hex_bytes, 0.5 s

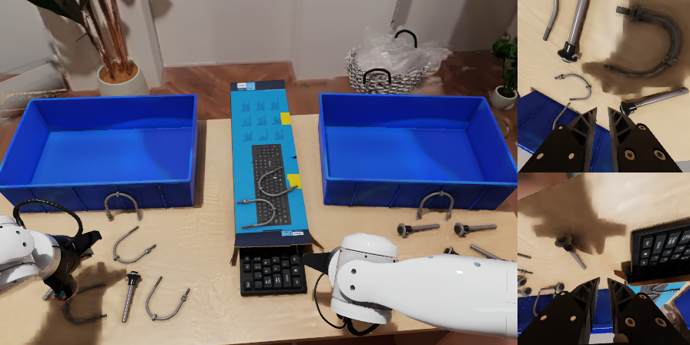R 156 716 362, 7 85 52, -98 -3 18, 15. L -340 742 385, 9 88 47, -86 30 -41, 14. Camera 796, 0 78 62, 100 0 0

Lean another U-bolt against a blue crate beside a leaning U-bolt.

92AB027858358B5876D598CE8A479279894A63DD41
